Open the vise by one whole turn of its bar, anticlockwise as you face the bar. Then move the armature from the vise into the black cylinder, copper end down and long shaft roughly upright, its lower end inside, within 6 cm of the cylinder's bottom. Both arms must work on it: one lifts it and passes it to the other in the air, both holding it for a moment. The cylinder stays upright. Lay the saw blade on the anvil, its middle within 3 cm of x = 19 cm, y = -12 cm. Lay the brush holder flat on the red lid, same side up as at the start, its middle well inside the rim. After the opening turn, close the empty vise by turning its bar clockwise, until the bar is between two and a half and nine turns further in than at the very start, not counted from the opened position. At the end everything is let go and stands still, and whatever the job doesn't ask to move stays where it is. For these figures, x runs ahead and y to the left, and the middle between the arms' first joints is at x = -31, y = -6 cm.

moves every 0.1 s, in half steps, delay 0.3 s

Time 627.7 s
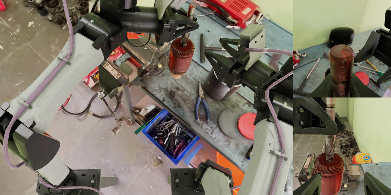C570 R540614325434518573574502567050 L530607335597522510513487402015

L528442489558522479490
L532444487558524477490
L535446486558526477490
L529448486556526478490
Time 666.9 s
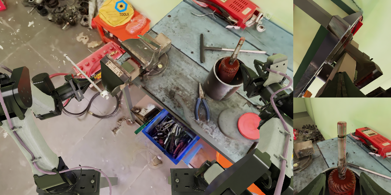C570 R578647332470522593595499531040 L444698346579521557479421558000

R561520497482524509500 L551398456518514501500
R557520497484524509500 L547418462514514503500
R553520498484524509500 L554436452507512508500
R551520497484522509500 L558454445498506512500
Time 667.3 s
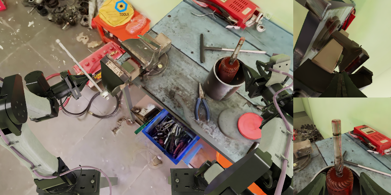C570 R582648331475525593597503525040 L447682341579518559478419554000

R557518497482524509500 L562462434493504516500
R573520494478530511500 L570478427489502520500
R581524491477534513500 L567496426483500522500
R580530485476534514500 L567520426478498526500
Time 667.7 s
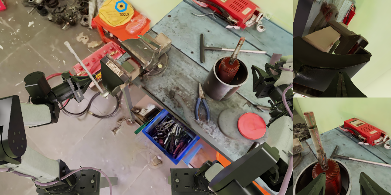C570 R590650331483531594599508515040 L454674334576524560483418555000

R574532479476532516500 L562536428474494528500
R563530479477528513500 L551546434473490528500
R559528476479528513500 L542562442473488524500
R561530474479528513500 L533574452475486523500
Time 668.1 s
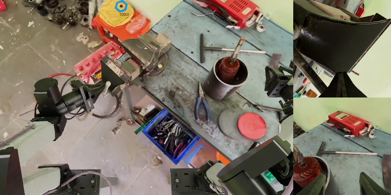C570 R601652330494538592599512502040 L464671324573534559492419557000

R558528472479526513500 L526576462476486520500
R558528472479526513500 L519580473480486515500
R557528471479528513500 L514584486483486511500
R553528472479526513500 L510582492488488507500
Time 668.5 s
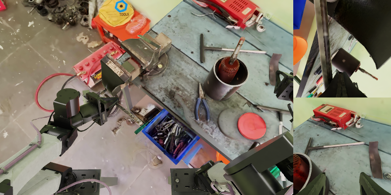C570 R612655326504547588598518487040 L475680312567550554503425566000

R554530468480526515500 L501578504493490503500
R552530464480526515500 L497568520499490498500
R549530461480526515500 L498554533506492493500
R546532458479526513500 L492544549513492490500
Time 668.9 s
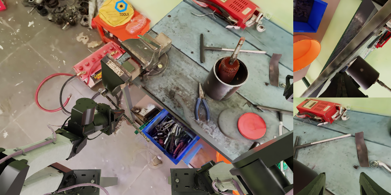C570 R619658323510553584595520476040 L477695307562561548506434575000

R546530458479526513500 L485534564518494486500
R545530456479526513500 L481532570520496485500
R546530454480526515500 L480518585528500484500
R543530452480526515500 L479502599536502483500
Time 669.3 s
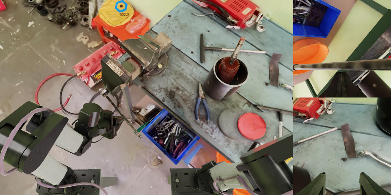C570 R628661317517561577590523462040 L474712307559568545504442582000

R542532453480524515500 L479494608540504482500
R538532450478524515500 L477480615544508480500
R537532448478524515500 L475470620549512478500
R533530448478524515500 L474460623552514479500
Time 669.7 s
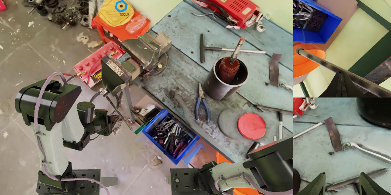C570 R635664310522568570583524450040 L467722313558566547497444583000

R529532443478524515500 L473444625556518478500
R526532442479524517500 L469432627558520479500
R526532440479524517500 L472424623558522479500
R531534432477526518500 L473412616561524480500
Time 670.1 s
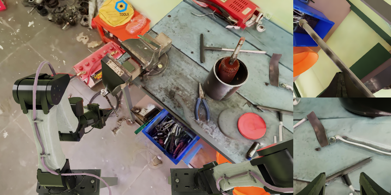C570 R641667304525574562577524441040 L459726322561561551490442581000

R531536423475528519500 L467416595553522483500
R528536420474528521500 L461414574547520483500
R521536423474528521500 L462406567545520484500
R513532435478524520500 L465404564545518488500
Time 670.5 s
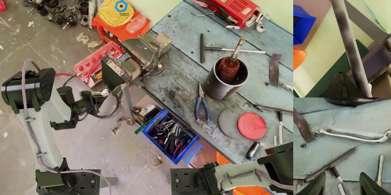C570 R646670296526581553569523431040 L453720337569545557487430571000

R506532435478522520500 L472388559546516490500
R505530431478522520500 L473370556548516490500
R503528432480520519500 L473358552548514490500
R502528430478522520500 L485346538545516488500
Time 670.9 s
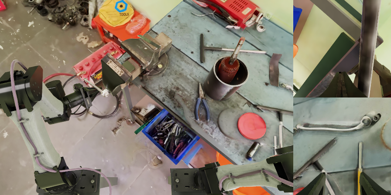C570 R651673285526587542558520421040 L449714342576533556484426565000

R501530428478522520500 L498342522540516488500
R499528434480520519500 L504350511537518490500
R497528428478520522500 L518360491532516494500
R494528427477520522500 L529368475528514495500
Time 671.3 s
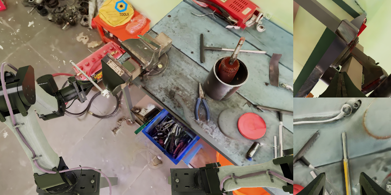C570 R654676275523592531548517414040 L446700346579523557480422559000

R493524434478518522500 L531384470523512497500
R487526424477520524500 L542398464520512501500
R480526413476522527500 L550410458514512503500
R479526411476524527500 L560428446506508510500
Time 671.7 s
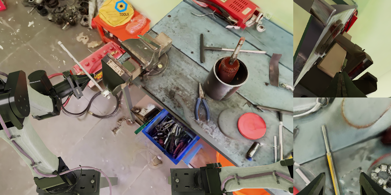C570 R656678266520595523540513409040 L446687344579518558478420556000

R477526415476522527500 L566442435498506516500
R475522426477518524500 L568458432494504517500
R481530432478516522500 L567478430489500522500
R490538433481518518500 L565500431483494526500
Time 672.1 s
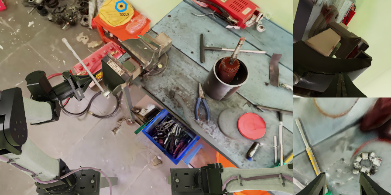C570 R657680255514598513530508405040 L452677337578521559480419555000

R494558448484514515540 L562514434481494527500
R496574463489510511540 L557522438482494525500
R488574481491506510530 L526524457485498517500
R480572489493504509510 L500520472490500508500
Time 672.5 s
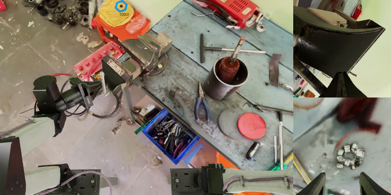C570 R657685244508600505521503402058 L465671326573533560491418556000

R480554493493502509505 L468508489497500499500
R484536491493502509500 L454498497505500496500
R486524493494502507500 L454488499508502493500
R484522493495502509500 L468478500512508493500
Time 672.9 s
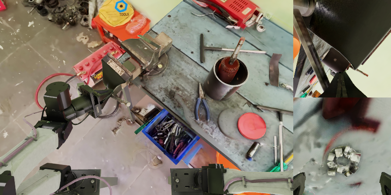C570 R656692243506600503519502402088 L469673320571541558496421561000

R483522494495502509500 L478478498514510492500
R481522495496502510500 L484478498513510495500
R481520495495502509500 L486480497513510495500
R481518497495502509500 L488484498511508496500
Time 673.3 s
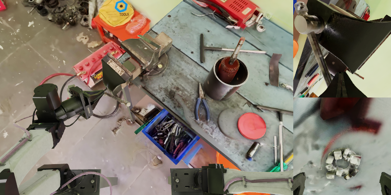C570 R657694242507600503519502402088 L460673320570538560492421560000

R483516496497502508500 L487486501509506496500
R488512496496502506500 L486488503507504497500
R490508497 L487490505507502497500
R491504499 L491490504506504498500
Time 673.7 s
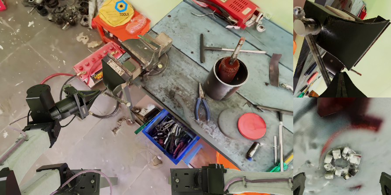C570 R656695242505600502518501402088 L458672320572535560491419558000

R495502498 L495490504506504498500
L497490503506504500500
L498490505506504500500
L498490505506504500500
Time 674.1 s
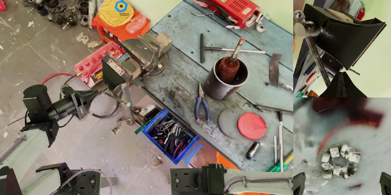C570 R655696241503600500518500402088 L456672320572534561490419558000

L498490505506504500500
L498490505506502500500
L500488506506502500500
L499488507
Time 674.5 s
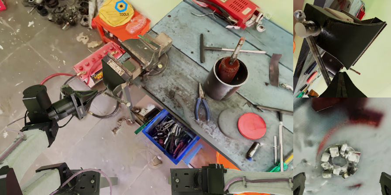C570 R654696241503600500518500402088 L456672320572534560490419558000

L499490507
L499492507
L500494504
L499496503
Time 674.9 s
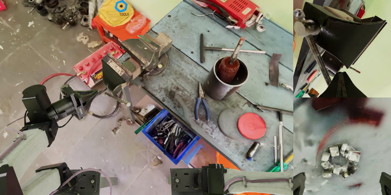C570 R654696241503600500518500402088 L456671320573533560491418557000

hold
hold
hold
hold
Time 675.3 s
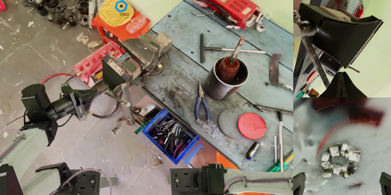C570 R654696241503600500518500402088 L456670320573532560491417555000

R501502502502512499500
R503504501502524499500
R501510502502538499500
R501516502502546499500
R499520503501550497500
R501522504501554497500
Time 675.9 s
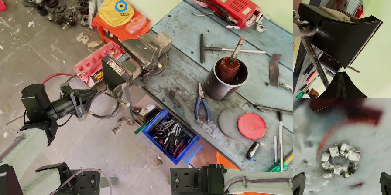C570 R654696241503600500512500401088 L456670320573532560491417555000

R506526504500542496500
R512526504500530494500
R512530504498516494500
R512530504498508494500
